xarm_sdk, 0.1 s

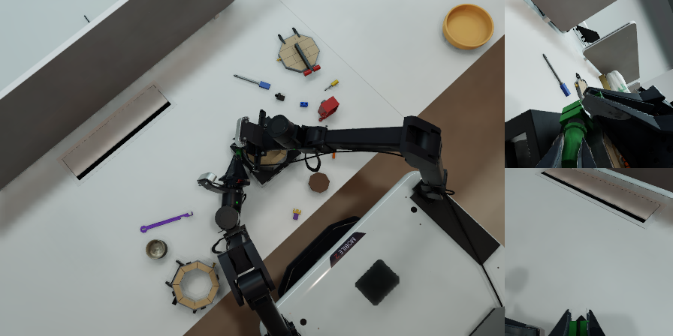R 478 32 118, 67 56 -49, 64 -77 1, 14. L 446 65 95, 67 -75 1, -40 -35 85, 14. Camera 204 200 1200, 17 -13 -98, -69 -73 -2
right.set_servo_cartesian([477.9, 31.6, 118.3, 179.2, -60.6, 40.8])
right.set_gripper_position(133)
left.set_servo_cartesian([445.7, 65.1, 94.6, 89.4, -32.1, 42.2])
left.set_gripper_position(136)

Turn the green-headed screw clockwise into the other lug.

right.set_servo_cartesian([476.8, 33.9, 117.4, 180.1, -60.5, 40.8])
right.set_gripper_position(0)
left.set_servo_cartesian([447.0, 65.4, 92.9, 90.0, -44.0, 41.3])
left.set_gripper_position(0)
